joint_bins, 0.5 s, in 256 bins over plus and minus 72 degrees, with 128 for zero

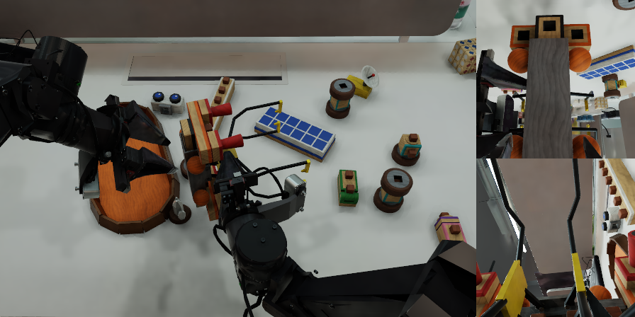R joints 53 113 53 62 37 88, 395 26 156, 97 25 0, 0 0 -100, 54. L joints -10 103 96 -59 40 -123, 391 119 201, 18 -69 -70, 97 25 0, 50. Camera -1 3 698, 61 1 -79, 0 -100 -2

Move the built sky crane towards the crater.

128 128 128 128 128 128 116 123 130 122 139 126 122 145
